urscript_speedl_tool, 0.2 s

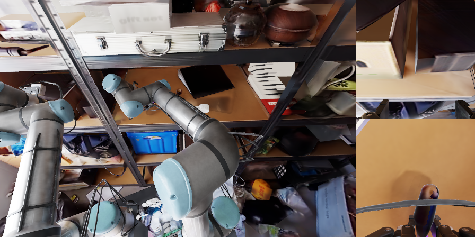R -166 597 661, 36 80 48, -75 -6 66, 24. L -547 518 490, 1 88 48, 100 -2 1, 88. Camera 637, -2 74 67, 100 2 0

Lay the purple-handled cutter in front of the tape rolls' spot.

speedl(in_tool([-0.018, 0.005, -0.040, -0.49, -0.04, -0.34]), a=5) # right
rq_move(255) # right
speedl(in_tool([0.000, 0.000, 0.000, 0.00, 0.00, 0.00]), a=5) # left
rq_move(0) # left
